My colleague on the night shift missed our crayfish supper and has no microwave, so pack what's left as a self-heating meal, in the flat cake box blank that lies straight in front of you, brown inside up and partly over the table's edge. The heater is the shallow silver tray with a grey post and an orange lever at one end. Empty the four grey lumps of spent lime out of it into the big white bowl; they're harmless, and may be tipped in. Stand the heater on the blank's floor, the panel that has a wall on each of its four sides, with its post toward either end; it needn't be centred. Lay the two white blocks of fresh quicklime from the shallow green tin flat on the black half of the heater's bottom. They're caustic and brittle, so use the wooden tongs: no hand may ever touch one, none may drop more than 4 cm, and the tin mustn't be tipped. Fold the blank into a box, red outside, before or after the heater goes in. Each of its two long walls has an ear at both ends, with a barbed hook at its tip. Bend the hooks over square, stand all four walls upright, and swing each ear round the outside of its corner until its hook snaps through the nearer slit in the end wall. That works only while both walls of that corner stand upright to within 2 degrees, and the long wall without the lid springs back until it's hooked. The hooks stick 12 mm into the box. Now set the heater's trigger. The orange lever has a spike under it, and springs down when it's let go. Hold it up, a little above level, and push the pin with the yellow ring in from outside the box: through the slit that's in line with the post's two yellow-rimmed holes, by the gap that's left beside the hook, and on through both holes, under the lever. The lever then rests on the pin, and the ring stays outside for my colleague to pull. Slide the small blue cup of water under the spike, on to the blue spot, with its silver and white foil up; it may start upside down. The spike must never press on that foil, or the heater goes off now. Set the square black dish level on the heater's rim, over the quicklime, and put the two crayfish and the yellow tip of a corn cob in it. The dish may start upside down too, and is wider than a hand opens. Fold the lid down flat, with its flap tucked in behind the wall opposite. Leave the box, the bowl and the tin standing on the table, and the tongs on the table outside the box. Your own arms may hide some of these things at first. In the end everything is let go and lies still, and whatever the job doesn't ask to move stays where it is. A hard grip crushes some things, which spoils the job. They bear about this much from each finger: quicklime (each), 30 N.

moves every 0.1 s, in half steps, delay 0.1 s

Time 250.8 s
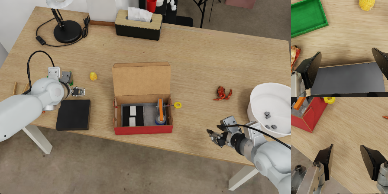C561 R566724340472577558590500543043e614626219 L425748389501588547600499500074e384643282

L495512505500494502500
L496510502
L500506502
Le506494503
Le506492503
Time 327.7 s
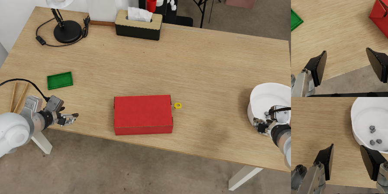C561 R603705340507579561599499490042e622638204 L431727355527580554590499457059e355649245

hold
hold
hold
hold
hold
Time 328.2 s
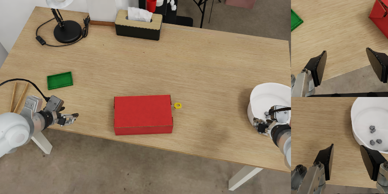C561 R603705340507579561599499490042e622638204 L431726355527580554590499457059e355649245

hold
hold
hold
hold
hold
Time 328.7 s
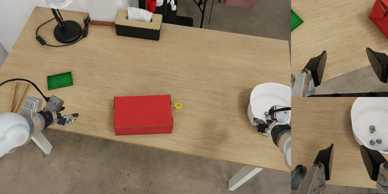C561 R603705340507579561599499490042e622638204 L431726355527580554590499457059e355649245

done
